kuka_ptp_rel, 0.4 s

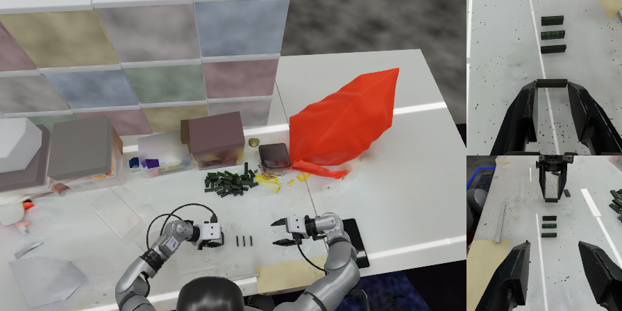R joints -62 -62 110 43 89 -51 76, 250 -164 95, -2 88 -47, 100 2 -2, 49. L joints -43 41 -48 6 -13 19 -54, 256 11 29, -4 -72 -70, -100 5 0, 31. Camera 57 -29 1046, 45 -2 -90, -5 -100 -1

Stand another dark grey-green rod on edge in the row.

R: GRIP(50.3)
L: PTP_REL {A1 6.04, A2 -5.28, A3 1.51, A4 10.72, A5 -1.99, A6 -14.21, A7 1.12}
L: GRIP(15.7)
